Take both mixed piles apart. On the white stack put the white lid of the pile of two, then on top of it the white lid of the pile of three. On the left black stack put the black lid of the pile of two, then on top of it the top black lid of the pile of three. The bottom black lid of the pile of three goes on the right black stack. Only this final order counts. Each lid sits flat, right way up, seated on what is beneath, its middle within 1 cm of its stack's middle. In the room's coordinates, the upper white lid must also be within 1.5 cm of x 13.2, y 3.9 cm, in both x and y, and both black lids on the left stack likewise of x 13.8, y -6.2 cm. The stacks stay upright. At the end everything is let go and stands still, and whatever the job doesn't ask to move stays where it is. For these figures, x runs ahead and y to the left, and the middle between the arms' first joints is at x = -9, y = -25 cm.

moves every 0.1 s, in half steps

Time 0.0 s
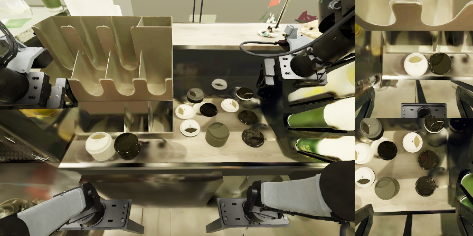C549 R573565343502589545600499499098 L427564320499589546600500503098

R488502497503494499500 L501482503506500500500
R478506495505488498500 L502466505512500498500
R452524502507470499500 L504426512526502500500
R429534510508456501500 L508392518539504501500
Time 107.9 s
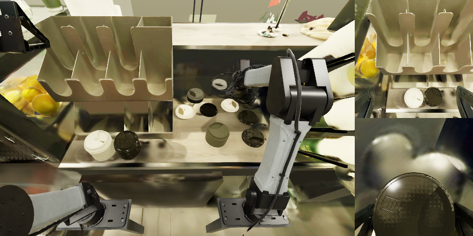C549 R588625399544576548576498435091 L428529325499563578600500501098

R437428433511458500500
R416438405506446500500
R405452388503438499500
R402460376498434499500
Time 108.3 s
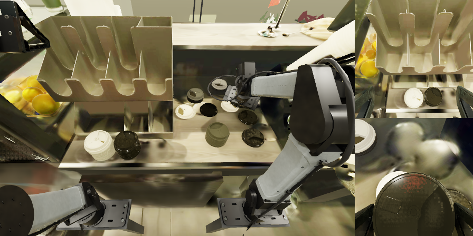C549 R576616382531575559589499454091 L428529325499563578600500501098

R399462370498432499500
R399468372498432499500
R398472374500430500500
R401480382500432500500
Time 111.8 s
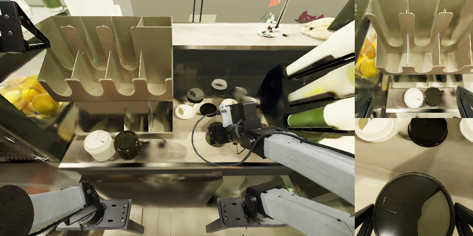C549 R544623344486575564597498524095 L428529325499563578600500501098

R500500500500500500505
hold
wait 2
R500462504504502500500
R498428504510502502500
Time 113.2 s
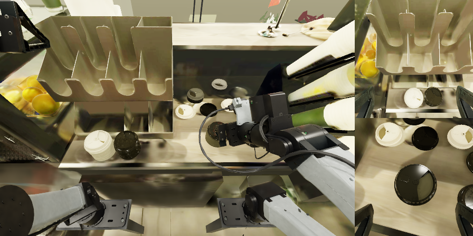C549 R546604331484574566597498525098 L428529325499563578600500501098

R502508505
R503506503
R503504503
R504504502
R504504502
R504504502
R504504502
R504504502
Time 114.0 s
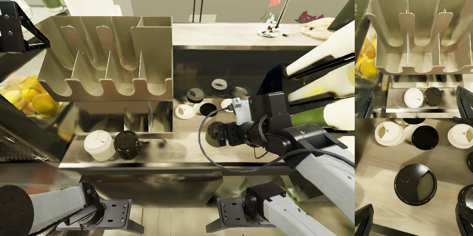C549 R546604332485574565597498525098 L428529325499563578600500501098

R504504502
R504502502
hold
hold
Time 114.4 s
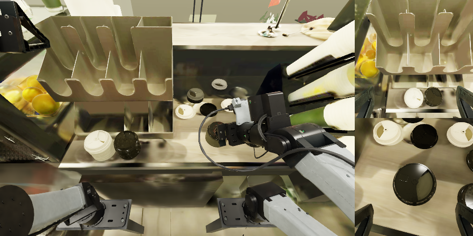C549 R547604332485575565597498524098 L428529325499563578600500501098

hold
hold
hold
hold
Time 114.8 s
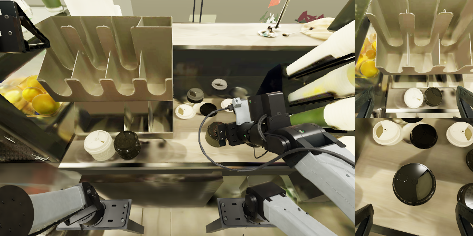C549 R547605332486575565597498523098 L428529325499563578600500501098

hold
hold
hold
hold
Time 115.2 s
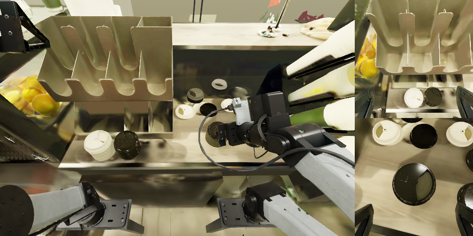C549 R547605332486575565597498523098 L428529325499563578600500501098

hold
hold
hold
hold
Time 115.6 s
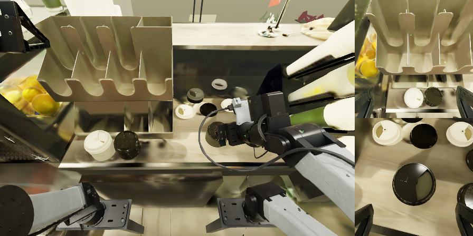C549 R547605332486575565597498523098 L428529325499563578600500501098

done
